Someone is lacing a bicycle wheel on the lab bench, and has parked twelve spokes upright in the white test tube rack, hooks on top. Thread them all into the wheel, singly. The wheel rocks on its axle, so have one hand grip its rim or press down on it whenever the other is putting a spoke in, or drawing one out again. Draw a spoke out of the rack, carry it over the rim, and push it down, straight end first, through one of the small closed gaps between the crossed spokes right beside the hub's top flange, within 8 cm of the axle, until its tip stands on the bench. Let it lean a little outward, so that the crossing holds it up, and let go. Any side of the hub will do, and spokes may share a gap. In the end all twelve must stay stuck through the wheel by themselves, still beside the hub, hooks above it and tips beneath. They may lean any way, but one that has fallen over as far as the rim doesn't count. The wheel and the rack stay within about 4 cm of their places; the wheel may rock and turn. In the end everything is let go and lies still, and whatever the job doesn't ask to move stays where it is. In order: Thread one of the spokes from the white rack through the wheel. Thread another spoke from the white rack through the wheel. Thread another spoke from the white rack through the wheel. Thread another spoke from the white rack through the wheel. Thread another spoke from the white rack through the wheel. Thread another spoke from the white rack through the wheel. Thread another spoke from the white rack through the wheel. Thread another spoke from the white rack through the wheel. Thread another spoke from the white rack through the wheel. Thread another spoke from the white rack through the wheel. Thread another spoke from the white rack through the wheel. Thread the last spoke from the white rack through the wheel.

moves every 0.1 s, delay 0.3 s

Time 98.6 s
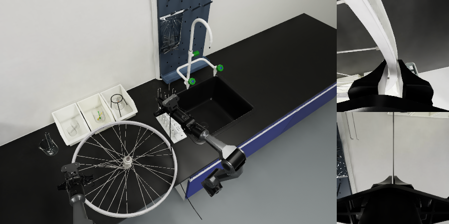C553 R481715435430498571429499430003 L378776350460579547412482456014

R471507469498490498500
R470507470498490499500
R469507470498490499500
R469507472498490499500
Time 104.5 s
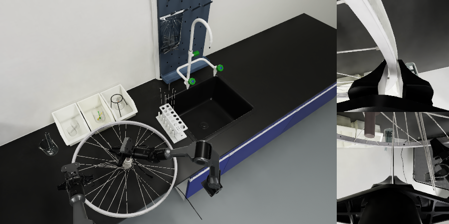C553 R424753382403511521479495402003 L378776350460579547412482456014

R499510500498500497500
R499506499
R500504499
R500503499
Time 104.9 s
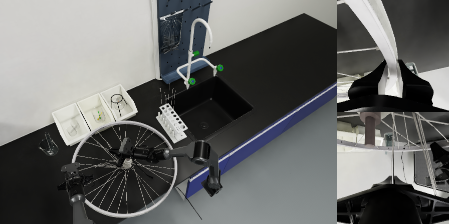C553 R423756383403514521478494403003 L378776350460579547412482456014

R500503499
R500503499
R500503499
R500503499
R500503499
R500503499
R500502499
R500502499
R500502500
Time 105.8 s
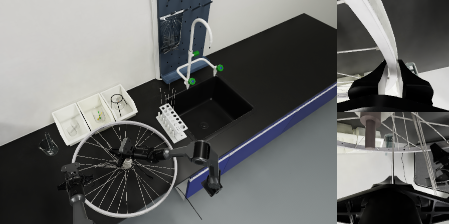C553 R423757383403515521478493403003 L378776350460579547412482456014

hold
hold
hold
R500501499501500500539
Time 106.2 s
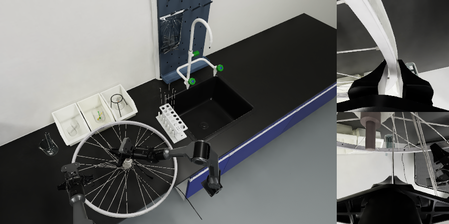C553 R423757383403515521478492403003 L378776350460579547412482456014

R500501499501500500539
R500500500501500500525
R501497503501500501506
R501497503
